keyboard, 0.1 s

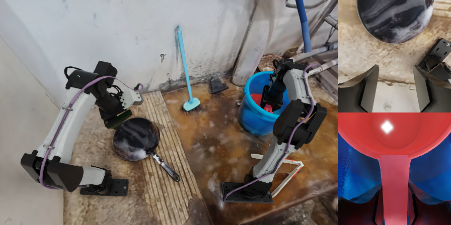R 480 728 500, 11 99 8, 93 -7 -37, 31. L -194 629 373, 28 95 14, 40 1 -92, 57. Camera 877, 2 84 55, 100 -2 0

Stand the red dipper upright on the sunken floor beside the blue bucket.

R> x31 L> x1
